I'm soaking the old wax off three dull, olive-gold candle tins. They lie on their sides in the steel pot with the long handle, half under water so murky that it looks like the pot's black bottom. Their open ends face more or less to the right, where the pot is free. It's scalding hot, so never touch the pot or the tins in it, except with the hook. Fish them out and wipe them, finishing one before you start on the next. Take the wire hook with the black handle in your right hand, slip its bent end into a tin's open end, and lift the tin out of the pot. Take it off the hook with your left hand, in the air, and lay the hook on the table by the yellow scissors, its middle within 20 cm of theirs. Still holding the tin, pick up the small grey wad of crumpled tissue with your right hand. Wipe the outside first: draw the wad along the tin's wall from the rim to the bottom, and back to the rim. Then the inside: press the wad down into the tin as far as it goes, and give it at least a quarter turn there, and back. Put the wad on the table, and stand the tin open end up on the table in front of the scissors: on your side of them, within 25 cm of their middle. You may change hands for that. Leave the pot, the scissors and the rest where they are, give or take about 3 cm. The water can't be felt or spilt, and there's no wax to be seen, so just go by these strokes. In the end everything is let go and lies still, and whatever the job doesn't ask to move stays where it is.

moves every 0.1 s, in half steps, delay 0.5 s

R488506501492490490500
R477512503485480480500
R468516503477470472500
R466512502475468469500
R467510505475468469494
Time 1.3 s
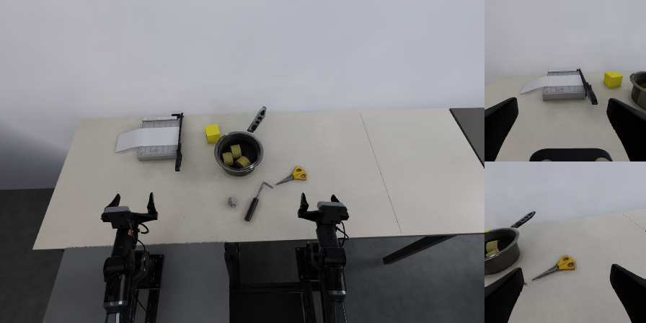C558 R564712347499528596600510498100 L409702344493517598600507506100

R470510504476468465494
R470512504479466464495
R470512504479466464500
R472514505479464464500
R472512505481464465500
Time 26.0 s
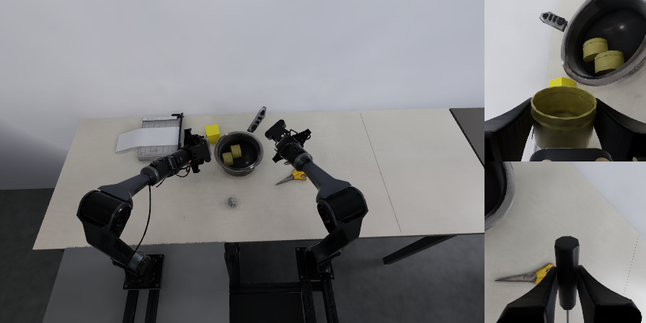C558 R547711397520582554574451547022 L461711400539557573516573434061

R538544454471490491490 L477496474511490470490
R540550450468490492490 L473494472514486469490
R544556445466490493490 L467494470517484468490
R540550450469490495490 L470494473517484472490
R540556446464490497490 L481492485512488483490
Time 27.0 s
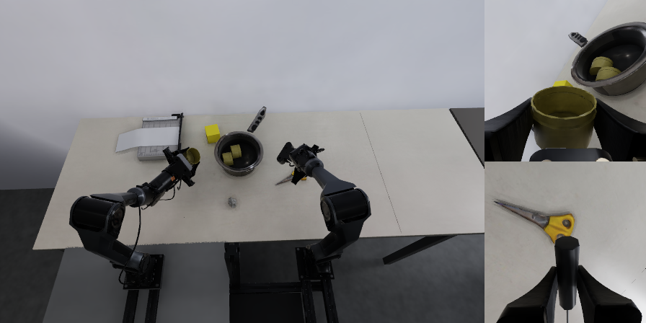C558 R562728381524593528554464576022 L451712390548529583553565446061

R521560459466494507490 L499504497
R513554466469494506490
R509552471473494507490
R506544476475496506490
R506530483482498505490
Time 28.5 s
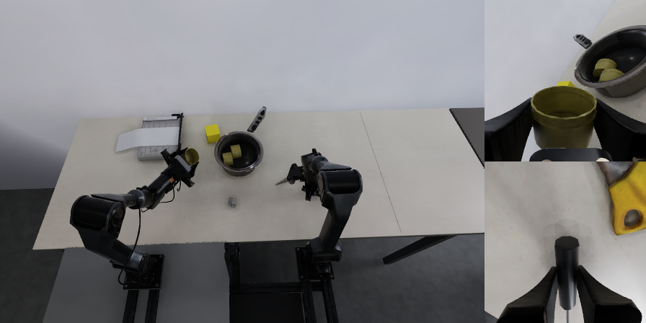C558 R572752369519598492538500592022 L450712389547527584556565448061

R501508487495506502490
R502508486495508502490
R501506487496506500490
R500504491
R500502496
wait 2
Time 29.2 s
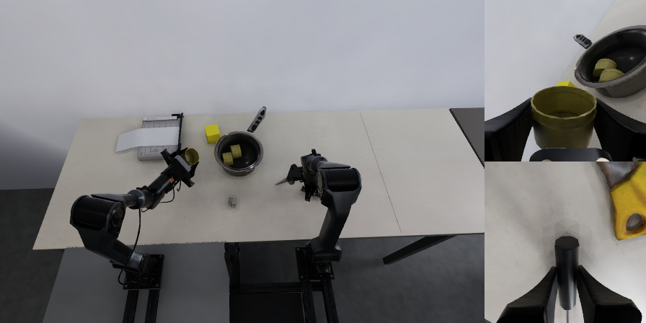C558 R572754369519598492538500592022 L450712389547527584556565448061

hold
R499500497500500500527
R501500498500500500527
R500500500500500500522
hold
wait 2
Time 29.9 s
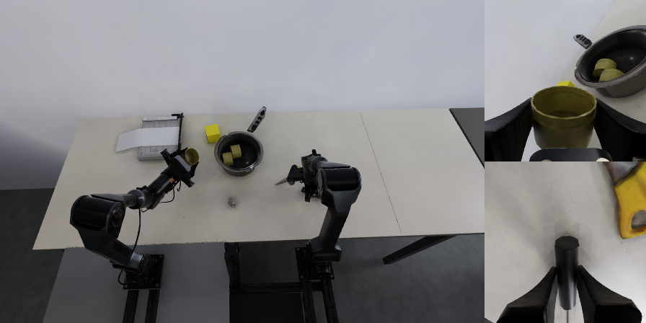C558 R572754368518598491540501592024 L450712389547527584556565448061

hold
R499472502511512500500
R497442501521524503500
R466426498526528505500
R434424495527526508500
R412450491516516507500
R405474488508508506500
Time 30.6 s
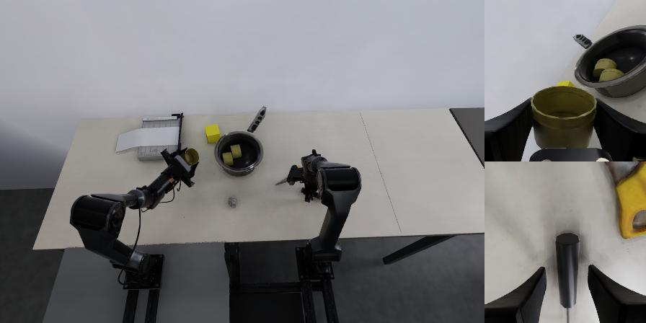C558 R572754368518598491541501591047 L450712389547527584556565448061

R406490488502504505500
R433492494
R433490498502504505506
R426492499502504505506
R411492497502504505500
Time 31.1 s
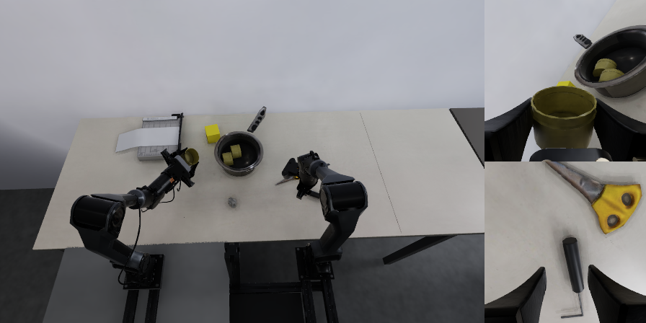C558 R562743368515599502554490584047 L450712389547527584556565448061

R431496497
R430496495500506504500
R426496495500508504500
R412496495500508504500
R432498496500506504500
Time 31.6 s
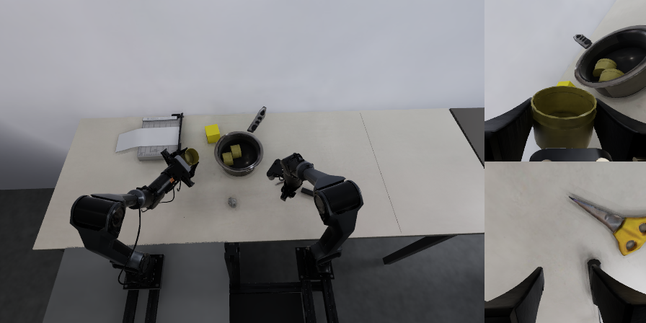C558 R547742366512599502556491582053 L450712389547527584556565448061

R430498495500506504505
R424498494500508504505
R410496495501512507500
R430496495502508505500
R430496495500510504500
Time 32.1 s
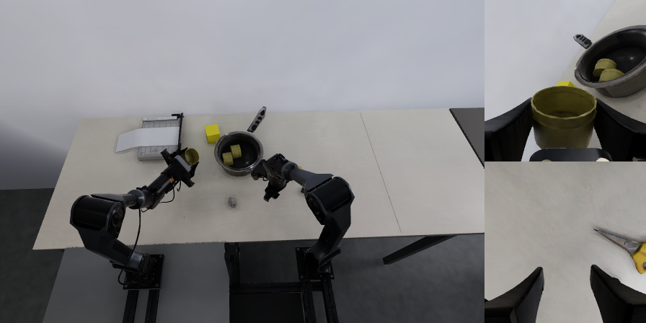C558 R532742364510599502559492580053 L450712389547527584556565448061

R424496494499512506500
R411496493501514507500
R429496492501510507500
R429498492499512506505
R426498493499514506505
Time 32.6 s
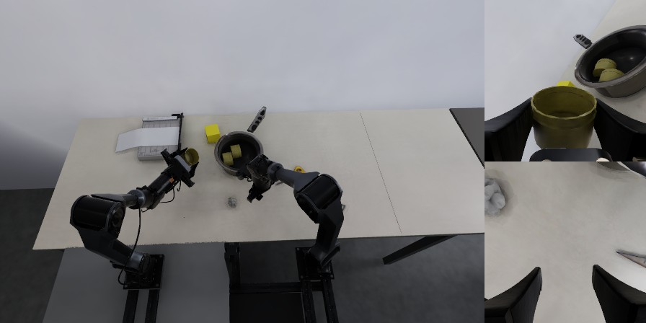C558 R518742363507600502564494577057 L450712389547527584556565448061

R422496493499516506500
R429496492501514507500
R446508493498512504500
R463518494497510501500
R473524497497508501500
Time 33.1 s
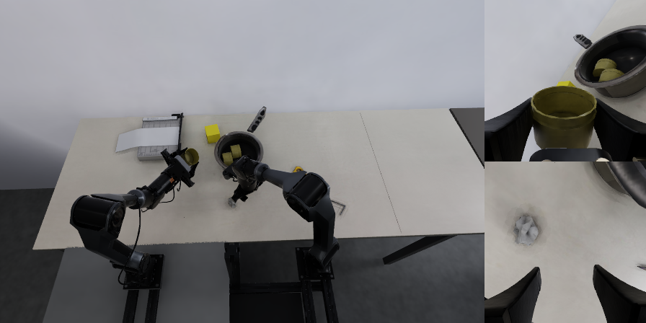C558 R504742362504600502570496571061 L450712389547527584556565448061

R477520496497508501500
R478516499
R478512501499504502500
R478510501
R478510501501504503500
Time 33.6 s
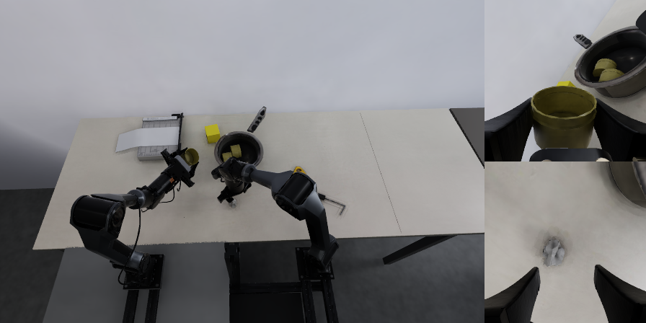C558 R493744360502600500577498564062 L450712389547527584556565448061

R478510501
R481506503
R485502504
R485498504
R485496504
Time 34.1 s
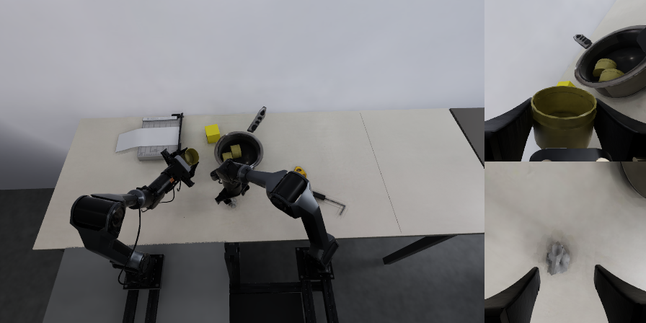C558 R491748360503600498580499560062 L450712389547527584556565448061

R485496504
R485496504
R488498503
R493500501
hold
hold
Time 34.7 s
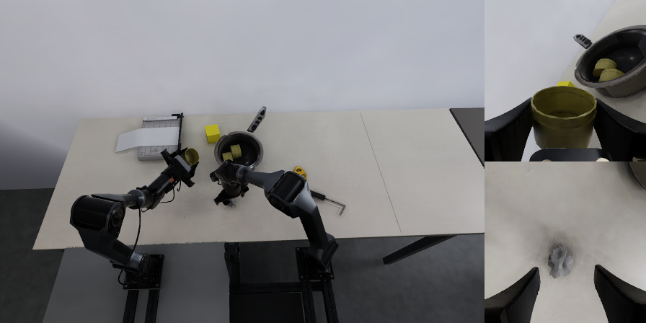C558 R491749359504600497581499559062 L450712389547527584556565448061

hold
hold
R501510498498502499500
R501518498
R502522496
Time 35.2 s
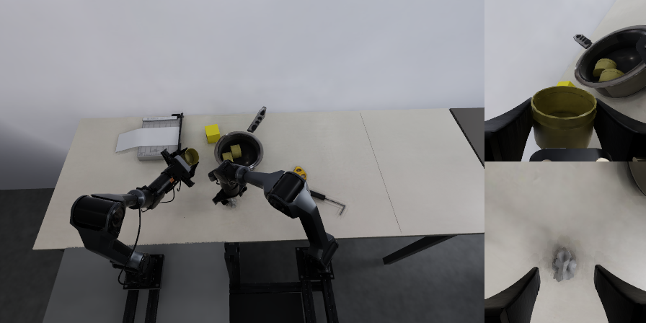C558 R489749360502600498580499559062 L450712389547527584556565448061

R502516496
R502516495500500500493
R505518494499500497493
R508522493
R508524493
R508520493
R507514494
R507508494
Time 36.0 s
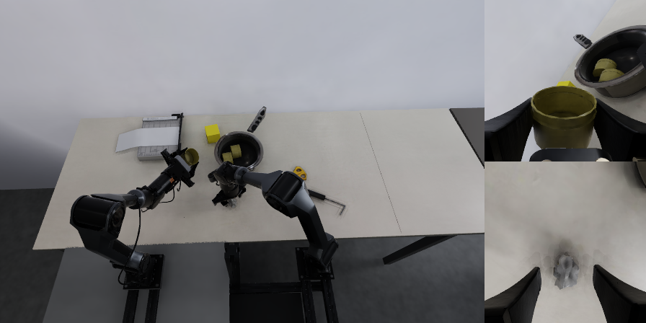C558 R488752360501600499581500559057 L450712389547527584556565448061

R507504494
R507504494
R506502496
R504502500
R503500499500502500460
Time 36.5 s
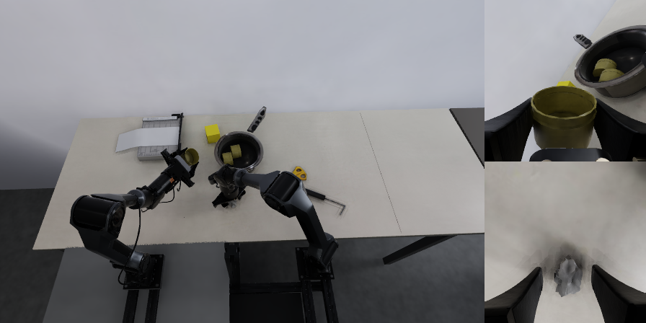C558 R488755359502600498581500559056 L450712389547527584556565448061

R500500500500502500460
R500500500500500500460
R499498502500500500477
R499498502500500500478
R500498500500500500478
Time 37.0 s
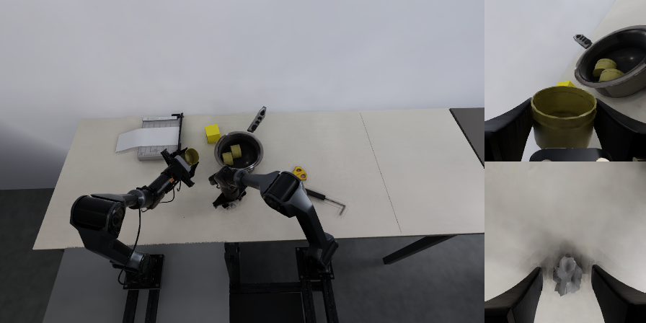C558 R489756358502600498581499559048 L450712389547527584556565448061

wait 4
R499470502497512512490
R499440502494524524490
R499444502495522522490
R509436504492526523490
R520432505489530524490
R534426507488536527490
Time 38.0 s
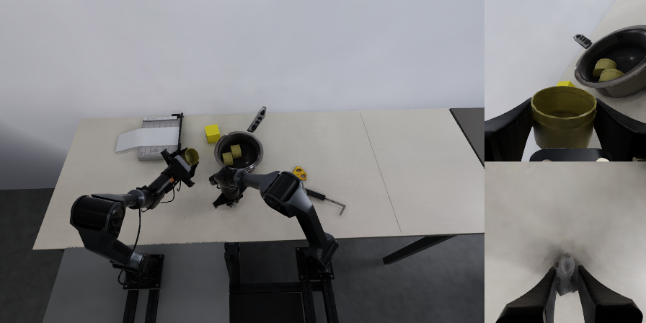C558 R489756358502600498581500558022 L450712389547527584556565448061

R541424507487540529490
R540438505487534523490 L528504495502506501490
R538450504489530519490 L560508490502512501490
R536458503490526517490 L583508487504518502490
R528470502492518512490 L565500492506514501490
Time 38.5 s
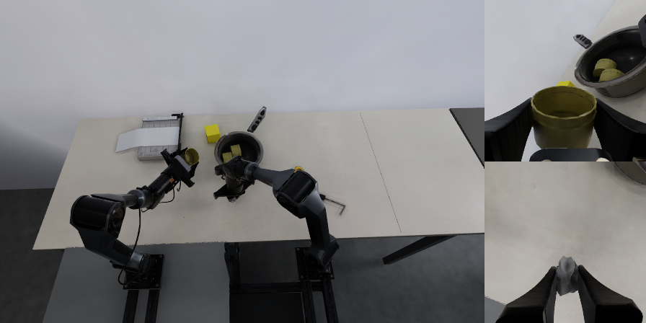C558 R489744359485599495590515542022 L450712389547527584556565448061

R528470502492518512490 L567494497507514499490
R530468502493520515490 L574494496507516499490
R533464504493524516490 L588494494507518499490
R525472503494518513490 L568494496507514499490
R526472501494518513490 L568494496507514499490
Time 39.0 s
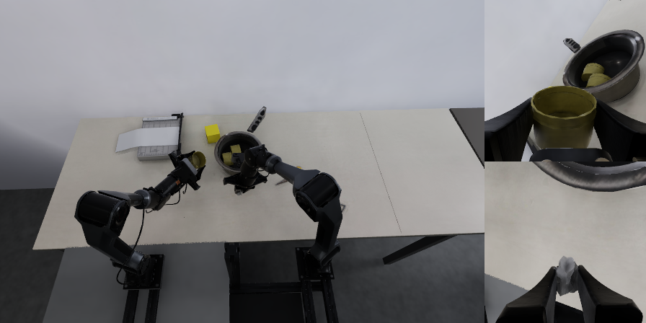C558 R496733361469595493593531518022 L458715387552528581552565444061

R528468502495520515490 L575494494507516499490
R533464504494524517490 L590496490509518500490
R525472503496518514490 L570494495507514499490
R526472501496518514490 L570494495507514499490
R526470501497520516490 L576494493507516499490
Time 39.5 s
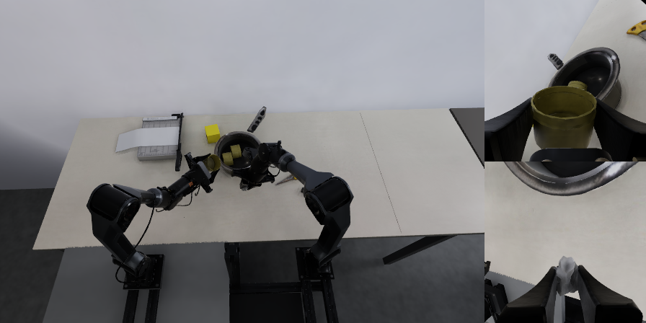C558 R500727363460592495592540503022 L472716385560528575545566440061

R531464503496524518490 L590496490507518499490
R523470502498518514490 L569496492505514498490
R523470502498518514490 L569498492505514498490
R526468501499520517490 L574500492504516500490
R531464503498524519490 L589502488506518501490
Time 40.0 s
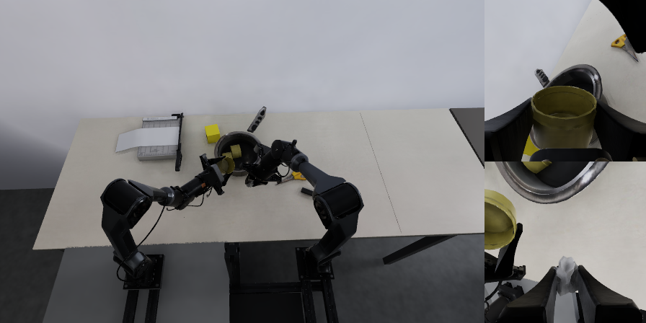C558 R505722364451587500587548489022 L486718383567526569538568437061

R523472502500518515490 L570500490504514500490
R527466503501522518490 L541498492504510502490
R537456506503528523490 L516496498
R544448509503534528490 L509494500
R542448510505534528490 L509494500
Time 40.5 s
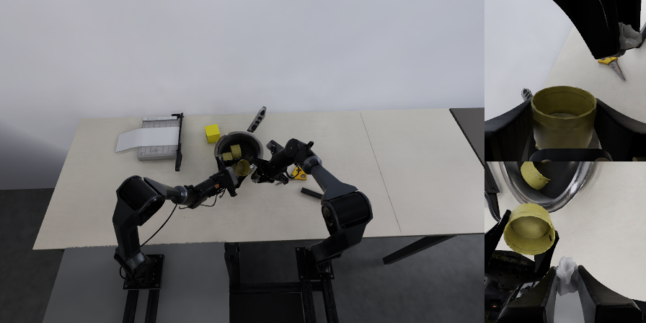C558 R511716365443582507578557475022 L501719381574524562532569435061

R530460507504526521490 L508494501
R507482508500514515490 L509494500
R490500508497506512490 L507496499
R483510508494502508490 L503498499
R483516508494500508490
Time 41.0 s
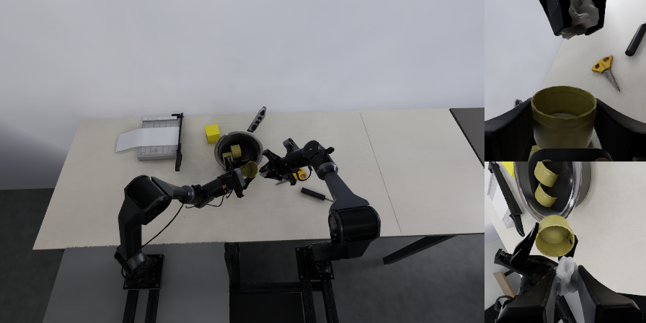C558 R518708368435573521563567461022 L507720380577524559529570434061

R483518508495500506490
R485516509496500505490
R485516509496502505490
R485514509
R490512508497502503490
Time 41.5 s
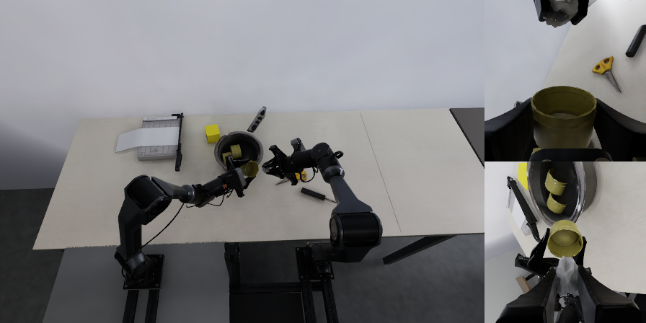C558 R518705369430567526552572455022 L508720380577524559528570434061

R493510506
R498506504
R498504504
R498504504
R498504504
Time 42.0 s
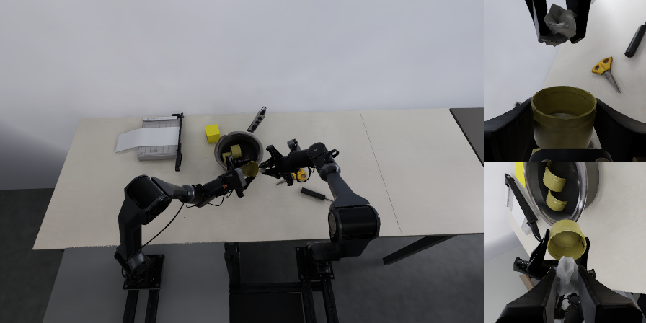C558 R516707371428565525550573453022 L508720380578524558528570434061

hold
hold
hold
hold
hold
R513510525
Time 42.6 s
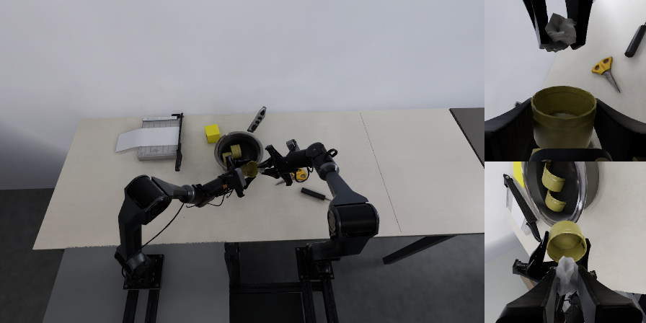C558 R515708371428565524549572451022 L508720380578524558528570434061

R525518551
R528518559
R519526565
R502534564
R495532555
R487520529
R477508503
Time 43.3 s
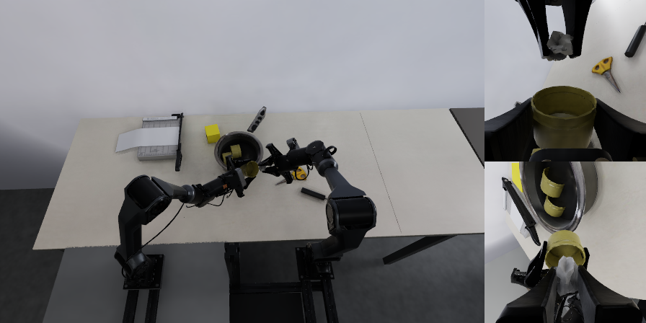C558 R517711376429566524550572451022 L508720380578524558528570434061

R478500495
R485500493
R488506503
R486512511
R484518515
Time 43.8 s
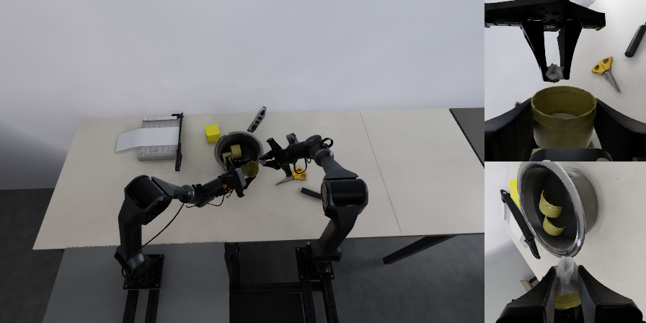C558 R517718386429566524549572451022 L508720380578524558528570434061

R483518514
R485512513
R488504512
R489502510
R488502512
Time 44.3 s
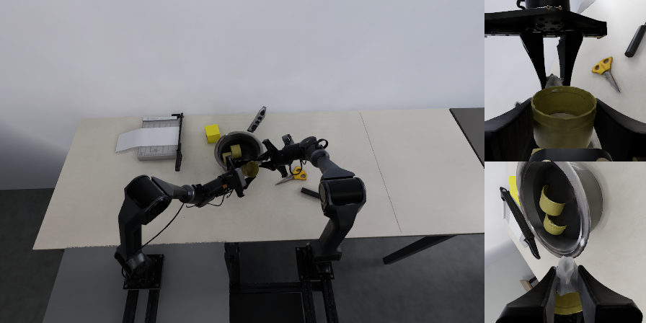C558 R514720386429566524549572451022 L508720380578524558528570434061

R488504512
R490504513
R493500510
R495498506
R498494505
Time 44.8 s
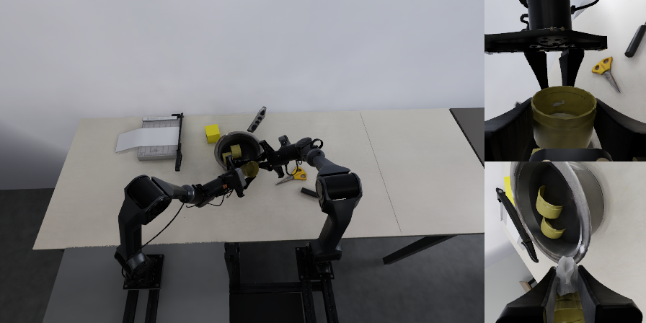C558 R511723387429566524549572451022 L508720380578524558528570434061

R498494504
R498494504
R498494504
R498494504
R499496502
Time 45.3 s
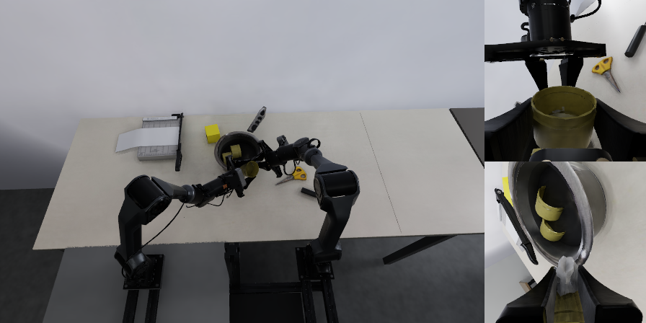C558 R510725389429566524549572451022 L508720380578524558528570434061

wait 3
R497498497
R494498493
R496498494
R498498495
R500498496
R500498496
R500498496
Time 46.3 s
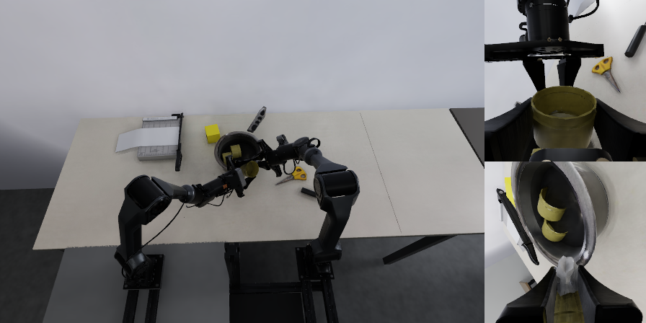C558 R509725389429566525549572451022 L508720380578524558528570434061

R500498496
R500498496
R500500496
hold
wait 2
R504492491
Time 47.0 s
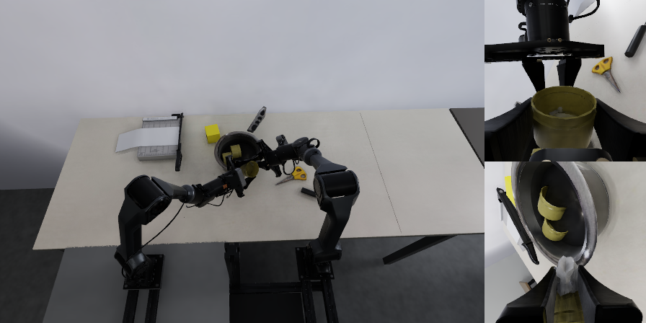C558 R509725389429566525549572451022 L508720380578524558528570434061

R511484485
R515478481
R517474477
R517476477
R517480477
R514486480
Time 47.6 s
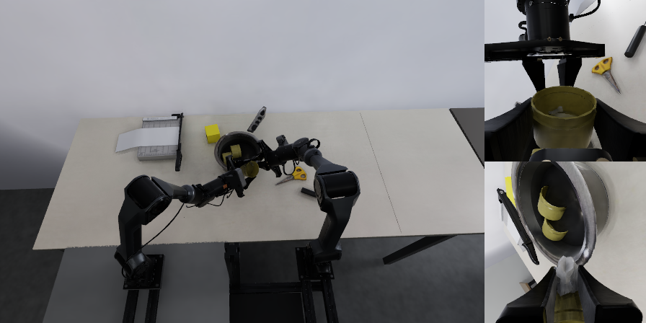C558 R509724389429566526549572451022 L508719380578524558528570434061

R508492482
R499508493
R490518502
R484524506
R482528510
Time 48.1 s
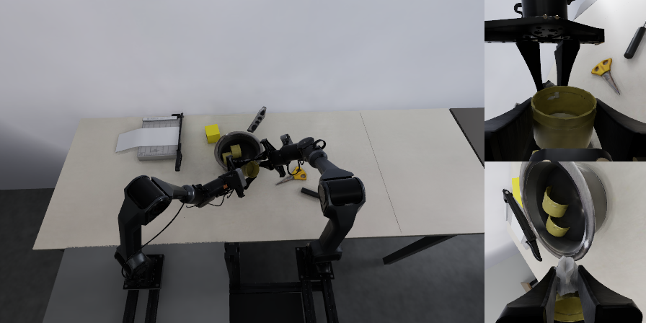C558 R512719386429565527549573452022 L508719380578524558528570434061

R482524511
R485520509 L502492501
R486518507 L502492501
R485518509 L502494501
R483520508 L502494501
